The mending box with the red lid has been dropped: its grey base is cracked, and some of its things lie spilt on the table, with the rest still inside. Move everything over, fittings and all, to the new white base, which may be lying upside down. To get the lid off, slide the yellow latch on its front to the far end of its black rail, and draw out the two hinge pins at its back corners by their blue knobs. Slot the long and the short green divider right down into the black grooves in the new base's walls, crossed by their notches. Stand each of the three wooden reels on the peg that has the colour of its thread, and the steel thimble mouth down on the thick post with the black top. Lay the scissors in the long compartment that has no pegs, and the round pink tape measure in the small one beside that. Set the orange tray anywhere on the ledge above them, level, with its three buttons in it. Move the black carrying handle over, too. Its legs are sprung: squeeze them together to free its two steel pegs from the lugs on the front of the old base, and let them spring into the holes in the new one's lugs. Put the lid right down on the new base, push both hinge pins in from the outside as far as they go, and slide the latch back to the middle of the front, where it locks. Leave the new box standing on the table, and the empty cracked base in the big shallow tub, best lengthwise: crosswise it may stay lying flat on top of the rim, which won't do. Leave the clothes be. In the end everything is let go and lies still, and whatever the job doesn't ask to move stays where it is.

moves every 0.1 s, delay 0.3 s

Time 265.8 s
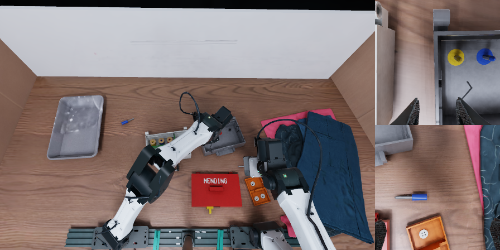C564 R574682302522585548597476498087 L522703330496596527598499521030

R500497501
R500497501
R500497501
R500497501
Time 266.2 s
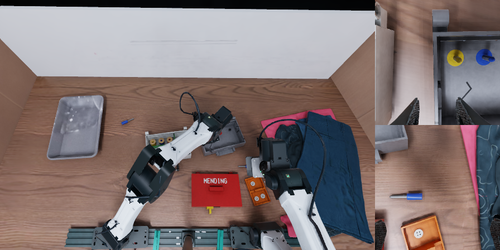C564 R575682302522585547597475498087 L522703330496596527598498521030

R500497501
R500498501
hold
hold
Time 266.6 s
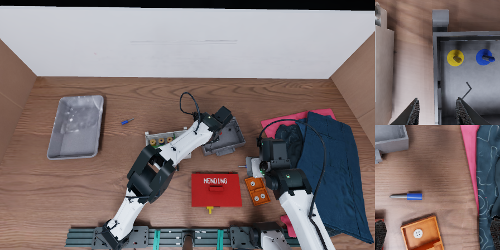C564 R575682302522585548597475500087 L522703330496596527598498521030

hold
hold
L501506499499499501500
L502512498
